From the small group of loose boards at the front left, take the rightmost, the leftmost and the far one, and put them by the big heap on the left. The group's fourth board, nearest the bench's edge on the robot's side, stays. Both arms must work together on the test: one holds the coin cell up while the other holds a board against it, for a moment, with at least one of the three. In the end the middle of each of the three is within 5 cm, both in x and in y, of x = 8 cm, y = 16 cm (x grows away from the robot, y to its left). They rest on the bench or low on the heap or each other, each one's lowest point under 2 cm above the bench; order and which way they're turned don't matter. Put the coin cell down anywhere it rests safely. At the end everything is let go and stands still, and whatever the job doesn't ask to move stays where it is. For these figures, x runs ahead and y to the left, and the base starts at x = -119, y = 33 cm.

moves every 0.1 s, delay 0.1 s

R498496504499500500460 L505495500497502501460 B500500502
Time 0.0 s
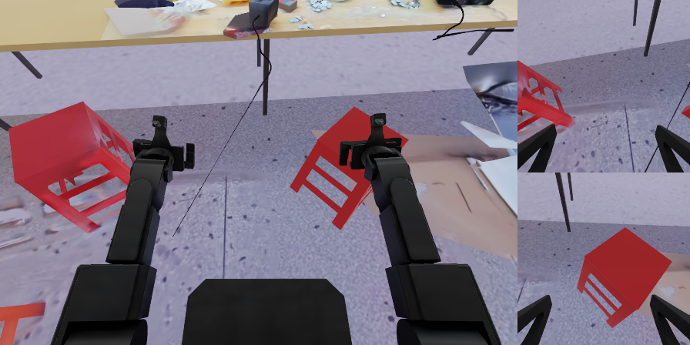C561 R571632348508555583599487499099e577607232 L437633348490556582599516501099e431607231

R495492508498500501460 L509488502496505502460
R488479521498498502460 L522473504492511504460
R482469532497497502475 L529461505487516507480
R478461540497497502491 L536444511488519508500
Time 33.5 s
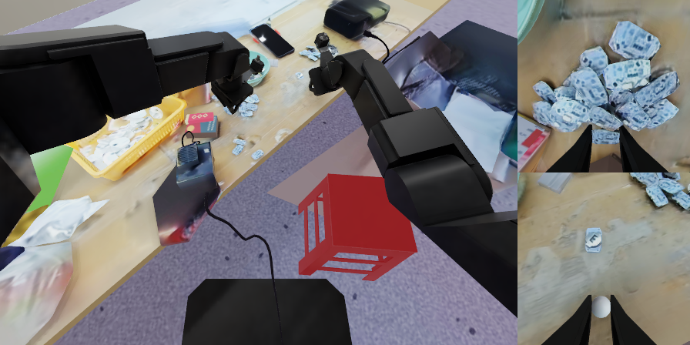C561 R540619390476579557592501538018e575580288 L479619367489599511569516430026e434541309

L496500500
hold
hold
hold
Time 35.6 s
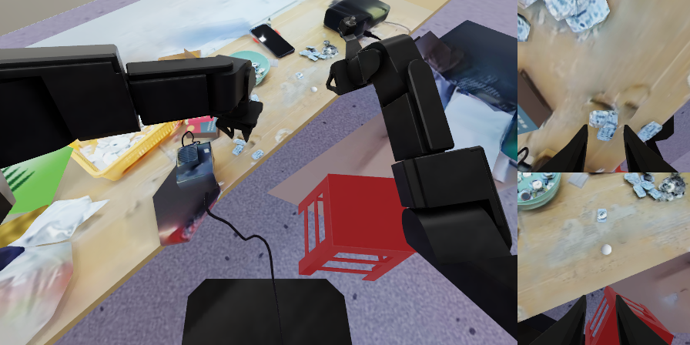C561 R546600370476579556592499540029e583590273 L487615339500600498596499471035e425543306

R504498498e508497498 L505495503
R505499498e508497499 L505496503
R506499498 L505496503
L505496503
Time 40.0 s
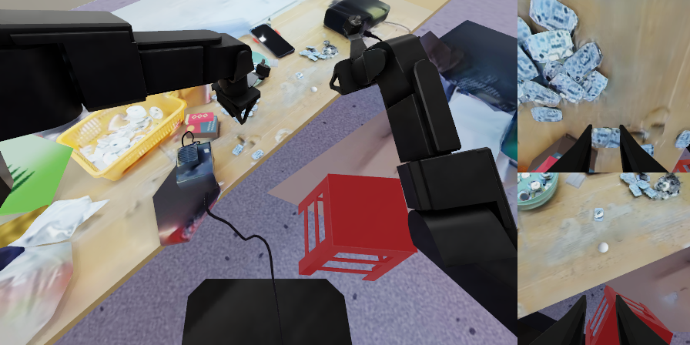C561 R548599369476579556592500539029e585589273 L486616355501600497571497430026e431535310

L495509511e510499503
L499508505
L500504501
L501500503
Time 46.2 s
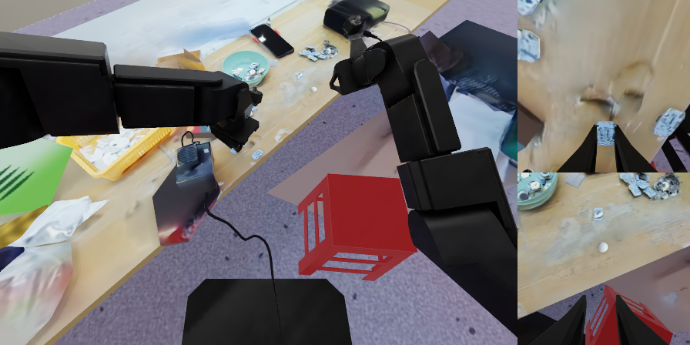C561 R548599369476579556592500539029e585589273 L485620334500600501584500445016e422537306

L502501497499501500494
L502498501501501500504
L502494504
L501480513
L500465522500500500500
L497466544502504499500
L496473562503510499500
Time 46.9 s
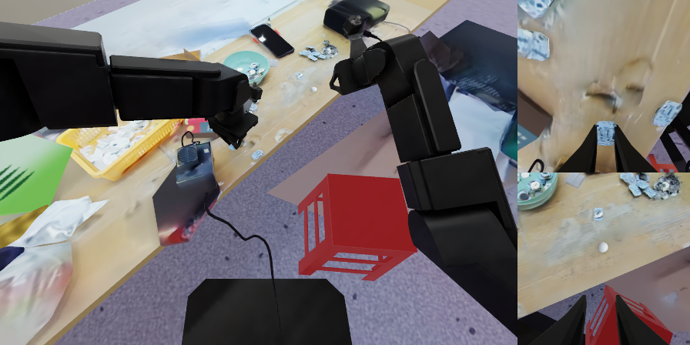C561 R548599369476579556592500539029e585589273 L484616337499600497581499442016e423535307

L491488567502509500500
L492494566503509500500
L493502548503503501500
L493507531503498502500
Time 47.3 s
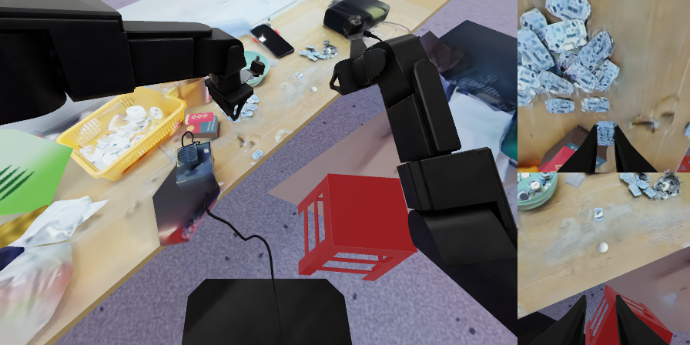C561 R548599369476579556592500539029e585589273 L482614357501600497570498428016e430531310

L498509513
L501508506
L504506501
L505502501
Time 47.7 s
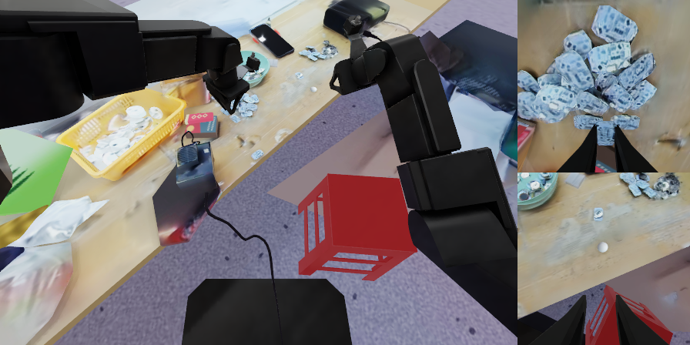C561 R548599369476579556592500539029e585589273 L479617363499600499571500429016e434532311

L505497503
L505497502
L505497502
L505497502
L505497502
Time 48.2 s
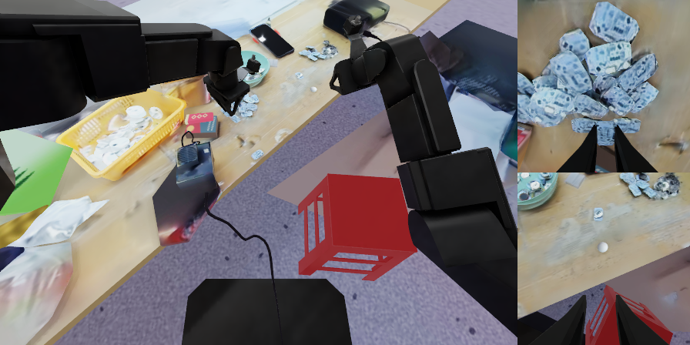C561 R548599369476579556592500539029e585589273 L480618362499600499570500429016e434533311

L502497502
L501497502
L500497502
L500498501
hold
L500499500500500500514
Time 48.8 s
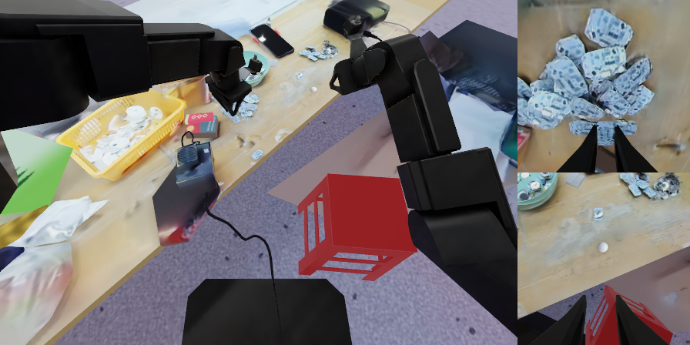C561 R548599369476579556592500539029e585589273 L481618363499600499570500429016e435533311

L500498500500500500507
L500486500
L500473500
L504456498
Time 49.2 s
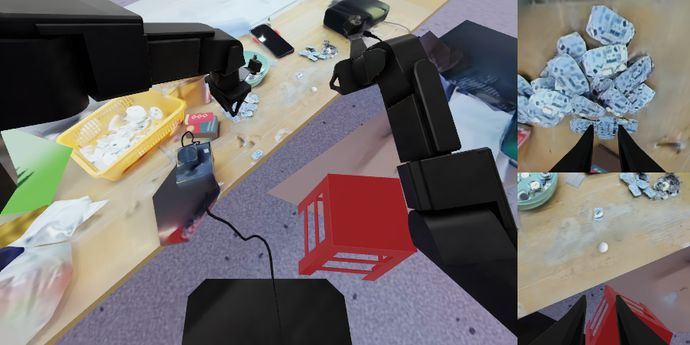C561 R548599369476579556592500539029e585589273 L481616362498600499570501429024e434531311

L505446496
L504453492
L507464489
L506476488
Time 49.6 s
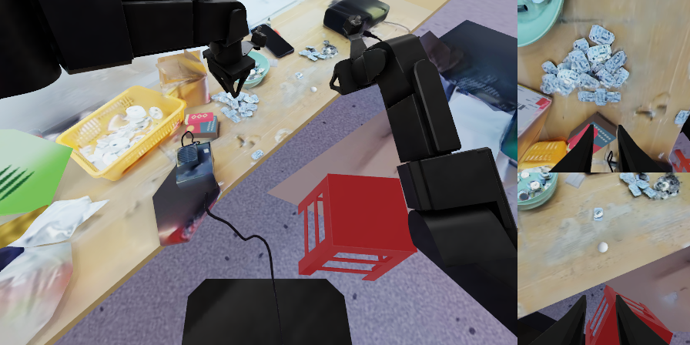C561 R548599369476579556592500539029e585589273 L483599361498600500571502429023e431522311

L504481491e495480498
L499486496e497480499
L493490500
L495498497
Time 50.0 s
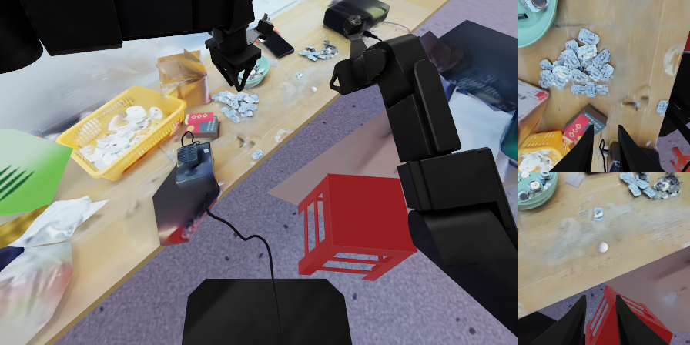C561 R548599369476579556592500539029e585589273 L486592359499600500570501428023e431517311

L495501496
L495502496
L495502496
L495502497
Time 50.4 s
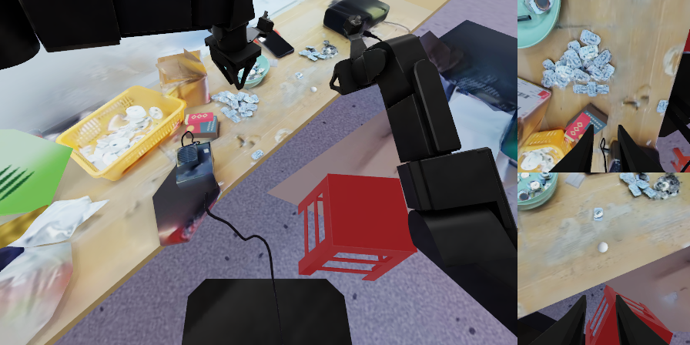C561 R548599369476579556592500539029e585589273 L486592359499600500570501428023e431516311

L495501498
L496500499
hold
hold
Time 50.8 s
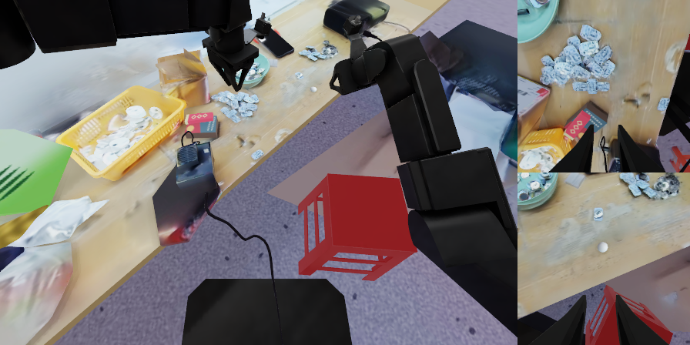C561 R548599369476579556592500539029e585589273 L485592358499600499570500429023e430516311

hold
hold
hold
hold
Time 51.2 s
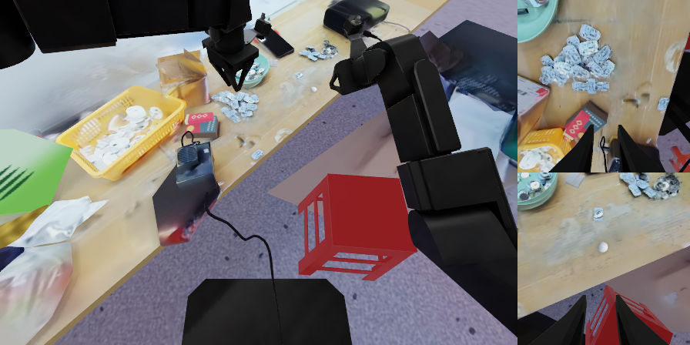C561 R548599369476579556592500539029e585589273 L485592358499600499570500429023e430516311

hold
hold
hold
hold
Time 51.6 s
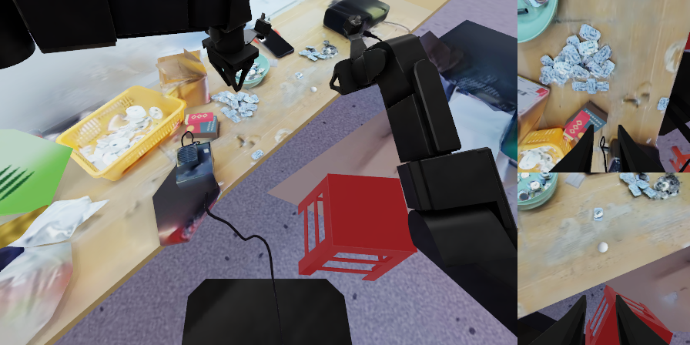C561 R548599369476579556592500539029e585589273 L485592358499600499570500429023e430516311

hold
hold
hold
hold
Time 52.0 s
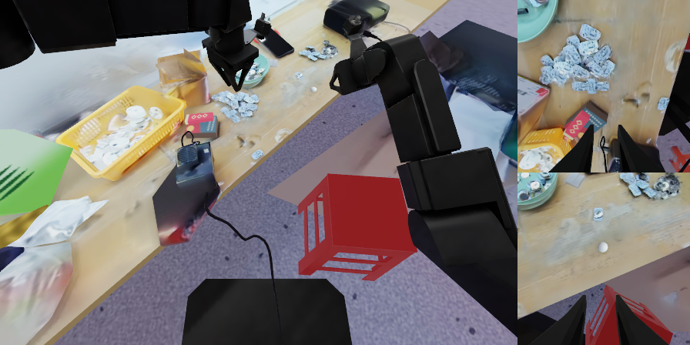C561 R548599369476579556592500539029e585589273 L485592358499600499570500429023e430516311

done
